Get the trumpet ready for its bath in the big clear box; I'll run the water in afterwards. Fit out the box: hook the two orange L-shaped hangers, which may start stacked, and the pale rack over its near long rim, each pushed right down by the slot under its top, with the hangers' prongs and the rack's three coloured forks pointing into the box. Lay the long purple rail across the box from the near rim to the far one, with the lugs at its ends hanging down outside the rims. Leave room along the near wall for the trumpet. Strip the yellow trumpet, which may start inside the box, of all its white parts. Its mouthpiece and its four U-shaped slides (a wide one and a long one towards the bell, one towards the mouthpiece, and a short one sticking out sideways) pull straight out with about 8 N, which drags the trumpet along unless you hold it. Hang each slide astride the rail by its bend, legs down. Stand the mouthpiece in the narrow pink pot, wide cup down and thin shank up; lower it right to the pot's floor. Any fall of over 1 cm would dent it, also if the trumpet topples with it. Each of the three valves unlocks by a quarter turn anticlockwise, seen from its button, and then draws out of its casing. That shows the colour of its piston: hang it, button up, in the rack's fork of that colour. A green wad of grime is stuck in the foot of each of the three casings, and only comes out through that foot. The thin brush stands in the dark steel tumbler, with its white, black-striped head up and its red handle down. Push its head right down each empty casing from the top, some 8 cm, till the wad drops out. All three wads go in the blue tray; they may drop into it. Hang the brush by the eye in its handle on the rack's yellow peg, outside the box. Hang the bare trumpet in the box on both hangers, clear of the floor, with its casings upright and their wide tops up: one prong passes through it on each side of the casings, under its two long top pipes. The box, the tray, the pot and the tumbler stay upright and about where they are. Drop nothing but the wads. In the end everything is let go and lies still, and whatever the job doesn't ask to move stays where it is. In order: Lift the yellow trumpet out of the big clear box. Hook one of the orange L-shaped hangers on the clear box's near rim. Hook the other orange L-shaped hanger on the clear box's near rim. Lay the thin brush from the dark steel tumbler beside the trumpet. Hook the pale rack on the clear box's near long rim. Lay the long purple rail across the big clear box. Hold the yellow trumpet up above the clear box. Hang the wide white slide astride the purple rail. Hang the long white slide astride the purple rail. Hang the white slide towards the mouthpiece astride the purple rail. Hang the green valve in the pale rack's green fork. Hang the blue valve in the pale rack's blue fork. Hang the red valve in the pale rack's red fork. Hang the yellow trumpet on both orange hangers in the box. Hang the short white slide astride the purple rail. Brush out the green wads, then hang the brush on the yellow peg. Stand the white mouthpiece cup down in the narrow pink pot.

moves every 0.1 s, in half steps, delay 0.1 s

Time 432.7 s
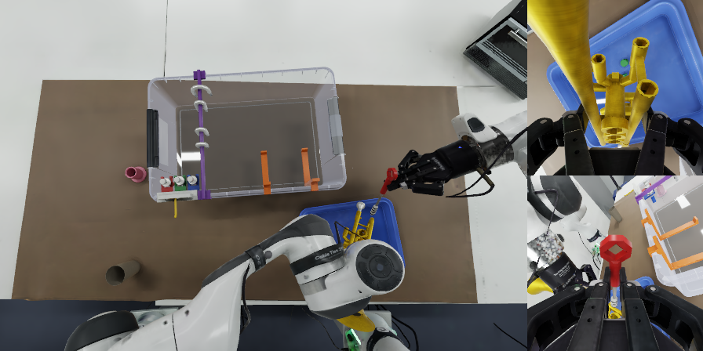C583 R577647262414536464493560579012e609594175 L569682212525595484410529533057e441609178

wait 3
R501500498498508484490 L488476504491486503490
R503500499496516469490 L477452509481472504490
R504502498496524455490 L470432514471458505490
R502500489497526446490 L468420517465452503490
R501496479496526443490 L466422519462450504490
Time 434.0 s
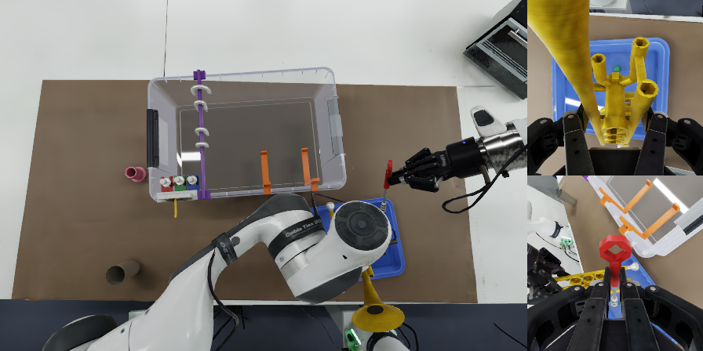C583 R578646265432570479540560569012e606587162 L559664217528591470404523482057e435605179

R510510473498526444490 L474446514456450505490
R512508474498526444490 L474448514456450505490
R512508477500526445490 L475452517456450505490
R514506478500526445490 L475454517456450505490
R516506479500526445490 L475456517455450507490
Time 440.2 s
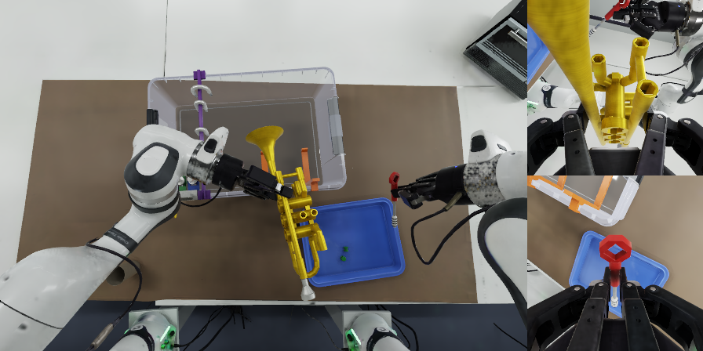C583 R583649258466594497580531551012e606582139 L519639253591506460512402513057e405596179

R493500462528480556490 L542528432566536509490
R493498462526480555490 L537526436566538505490
R491498463526480555490 L533524438564540503490
R489498462528480556490 L530520443564542501490
R487500458527480558490 L526518445563544498490
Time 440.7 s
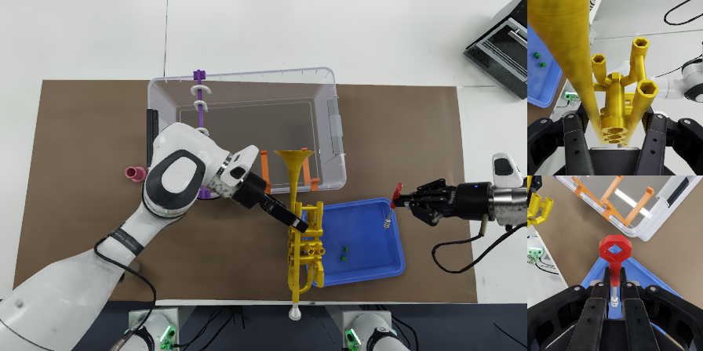C583 R584650253436577503558546568012e610582132 L526643237579527445515404475057e409595177

R483502453524478558490 L521516449562546497490
R482504450524478558490 L517514451561548494490
R479510451524478558490 L513512454559550493490
R478518457524478558490 L511512457559552493490
R477530459524476558490 L508512462558554492490
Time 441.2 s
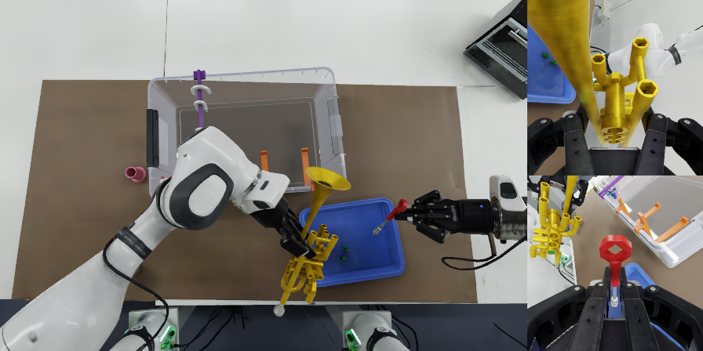C583 R583652244413549501528549582012e614582132 L531645225564546438502419442057e413594175

R477540462523476557490 L508512465559556490490
R482534479514484540490 L508512472555558488490
R486524496506492523490 L509512475555558488490
R487510509502498511490 L509514479554560487490
R487494509 L510516485552562486490
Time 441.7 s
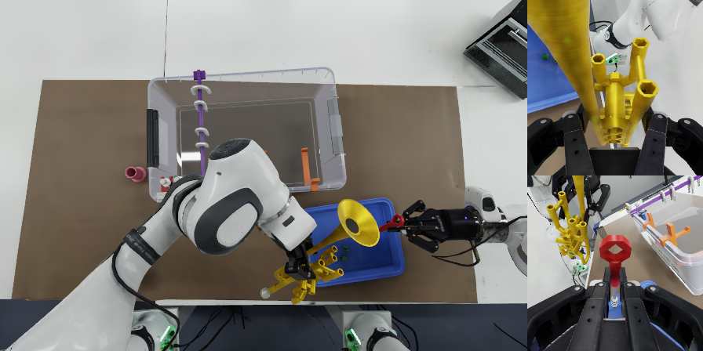C583 R581658237403524494506544590012e613583142 L532647215546563437476441423057e416594173

R490488508 L512518489550564485490
R495490504 L514518493550566485490
R498494503 L516522498549566484490
R501496503 L519524500546568484490
L523528505546570484490
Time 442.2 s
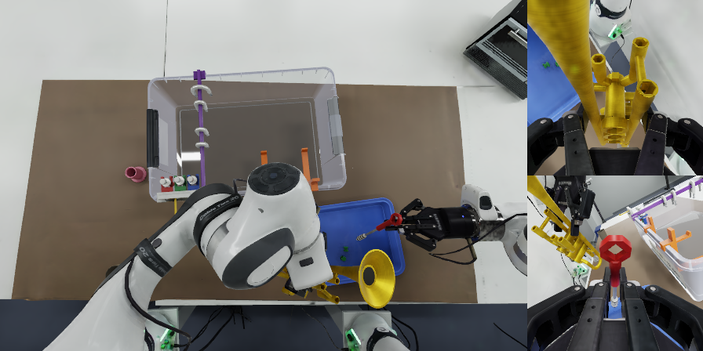C583 R580657238403522494504543590012e613583144 L533650208528578445443467424057e420594171

L525532509543570485490
L530536512541572484490
L534538514540572486490
L537542517540572486490
L543546518540572483490
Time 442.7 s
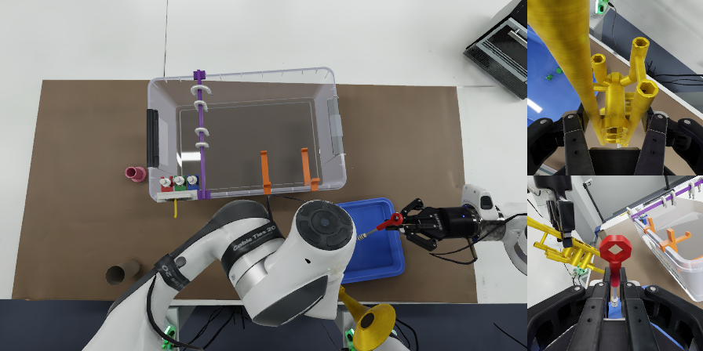C583 R580657238402521495504543590012e613583144 L534655204513589457415488449057e424594170

L549550520540572483490
L551554521539572484490
L549562520538572486490
L550566518538570486490
L552570519536570488490
